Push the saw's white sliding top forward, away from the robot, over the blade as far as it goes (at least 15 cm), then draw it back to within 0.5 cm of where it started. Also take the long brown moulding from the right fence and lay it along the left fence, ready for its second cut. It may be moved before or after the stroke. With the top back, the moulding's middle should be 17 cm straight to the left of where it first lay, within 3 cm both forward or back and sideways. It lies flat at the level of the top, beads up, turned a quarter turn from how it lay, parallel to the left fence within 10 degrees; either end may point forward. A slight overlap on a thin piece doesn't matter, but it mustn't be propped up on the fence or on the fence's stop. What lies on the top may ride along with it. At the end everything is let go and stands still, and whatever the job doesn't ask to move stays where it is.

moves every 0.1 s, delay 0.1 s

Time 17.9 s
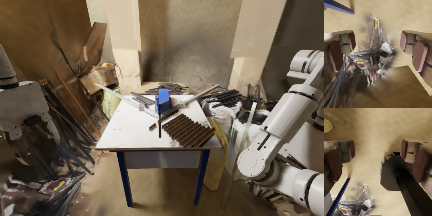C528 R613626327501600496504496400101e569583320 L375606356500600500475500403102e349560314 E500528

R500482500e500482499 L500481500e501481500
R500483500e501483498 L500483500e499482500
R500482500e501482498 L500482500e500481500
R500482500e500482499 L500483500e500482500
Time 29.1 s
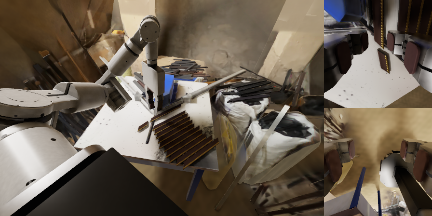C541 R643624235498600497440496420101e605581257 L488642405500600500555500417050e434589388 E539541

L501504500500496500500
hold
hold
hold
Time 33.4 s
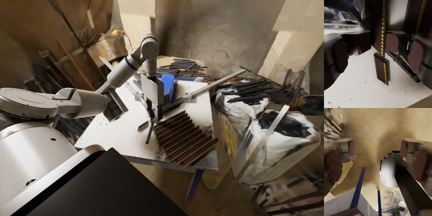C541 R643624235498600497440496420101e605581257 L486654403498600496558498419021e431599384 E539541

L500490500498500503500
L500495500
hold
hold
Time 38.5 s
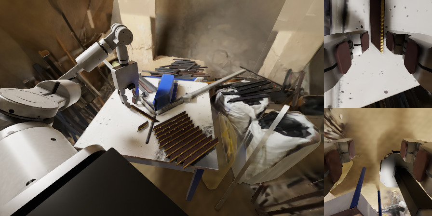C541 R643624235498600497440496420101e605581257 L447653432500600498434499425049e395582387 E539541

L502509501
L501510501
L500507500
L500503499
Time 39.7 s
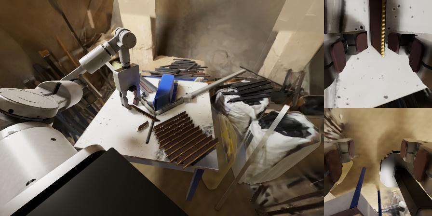C541 R643624235498600497440496420101e605581257 L448656433499600497436498423031e397584387 E539541

L500501501501500500491
hold
hold
hold
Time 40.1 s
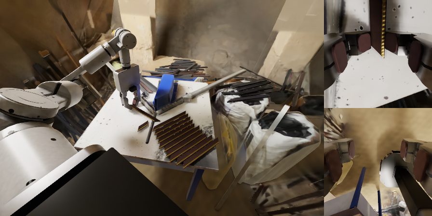C541 R643624235498600497440496420101e605581257 L448657433499600498436498424022e396584387 E539541

L499497500
L498494500
L493493503
L488494504501499499500
L489499503
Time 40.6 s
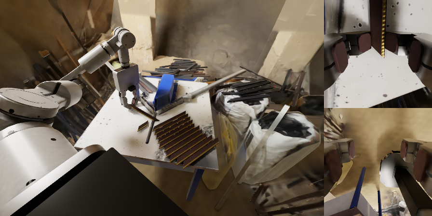C541 R643624235498600497440496420101e605581257 L446654434500600499436499423022e395583387 E539541

L491503503
L494503502500500500509
L498501501500499500509
hold
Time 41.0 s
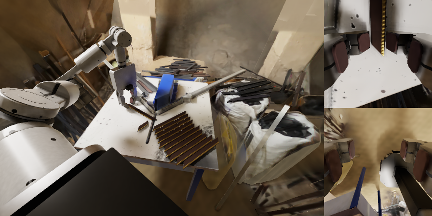C541 R643624235498600497440496420101e605581257 L443655435500600499437499423026e392583386 E539541

hold
hold
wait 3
L500499500500500500509
L500499500500500500509
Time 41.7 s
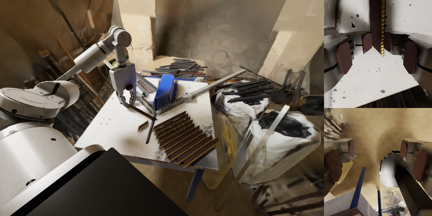C541 R643624235498600497440496420101e605581257 L443655435500600499437499422035e392583386 E539541

L500497500500500500509
L500495500500500500509
L500490500
L500487500
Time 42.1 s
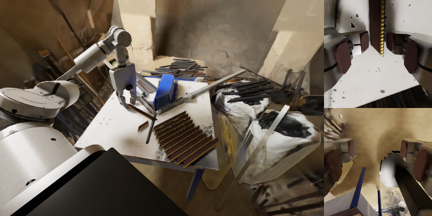C541 R643624235498600497440496420101e605581257 L443654435500600499437499422044e392583386 E539541

L501491501
L501497501
hold
hold
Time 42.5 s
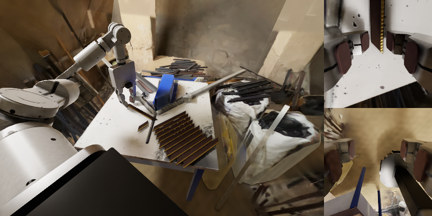C541 R643624235498600497440496420101e605581257 L443652435500600499437499422045e392582387 E539541

hold
L500500493
L501500486
L502499474
L501501461500499500500
L500503465
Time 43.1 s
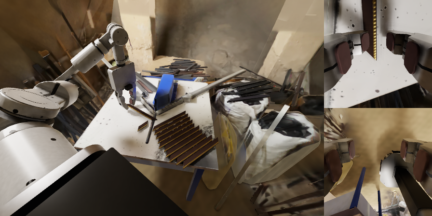C541 R643624235498600497440496420101e605581257 L444651424501600499438500422045e390584385 E539541

L500504472500499500500
L501508485500500500500
L502511496500503500500
L504507505500506500500
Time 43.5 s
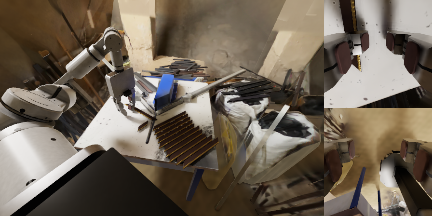C541 R643624235498600497440496420101e605581257 L444654416500600499437499422045e387587383 E539541

L506502511500508500500
L507500512500509500500
L508499513500509500500
L507499513500508500500
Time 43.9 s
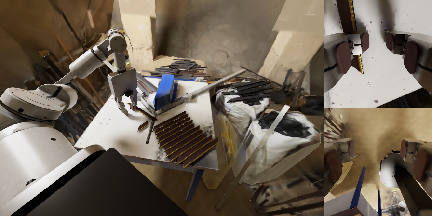C541 R643624235498600497440496420101e605581257 L446655421500600498427499432045e389587384 E539541

L508499513500508500500
L507500511500507500500
L506499509500506500500
L503499505500503500500
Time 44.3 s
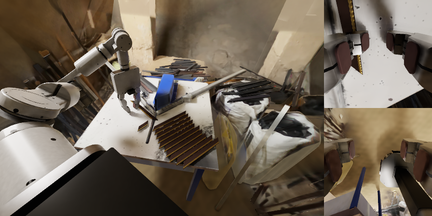C541 R643624235498600497440496420101e605581257 L449655425499600498420499440045e393585386 E539541

hold
hold
hold
L499495500
L499489500
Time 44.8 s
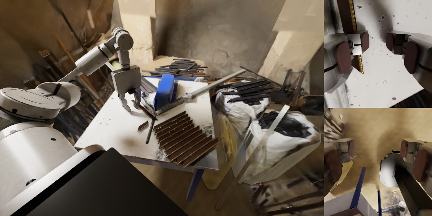C541 R643624235498600497440496420101e605581257 L450654426500600499420499440045e394584386 E539541

L500478500
L499470499
L507475503503500499500
L514484507505500499500
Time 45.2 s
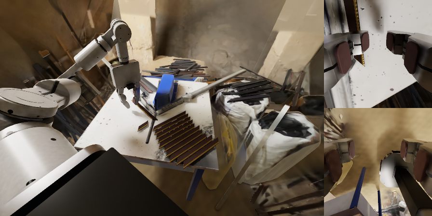C541 R643624235498600497440496420101e605581257 L450644427500600500420500440045e396581388 E539541

L525493512507500498500
L536499516510500498500
L537502515511500498500
L535502514510500498500
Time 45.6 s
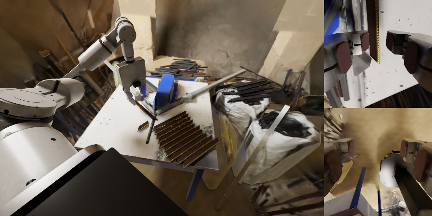C541 R643624235498600497440496420101e605581257 L463643433503599514421511440045e401582389 E539541

L524508510506500499500
L516512507504501499500
L507516505502500500492
L501518503500500500492
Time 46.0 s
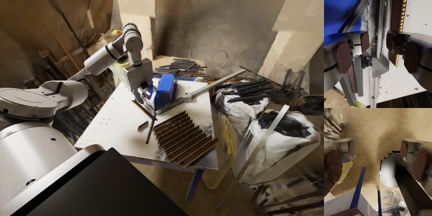C541 R643624235498600497440496420101e605581257 L471647437505598522421517442036e404585389 E539541

L500515502499500500492
L500512502500500500494
L500506502
L499502500
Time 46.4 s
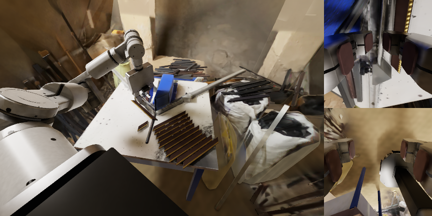C541 R643624235498600497440496420101e605581257 L471652438505598521421517441029e403587388 E539541

L500500500500500500489
L500500500500500500490
hold
hold
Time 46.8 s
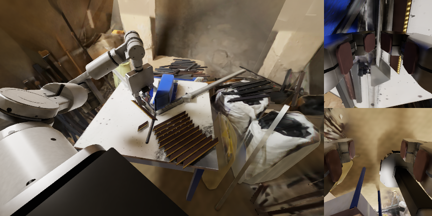C541 R643624235498600497440496420101e605581257 L471652437504598521420516442017e403588388 E539541

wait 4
L500500501
L501500502
L501500504
L501500506
L501500509
L502499511
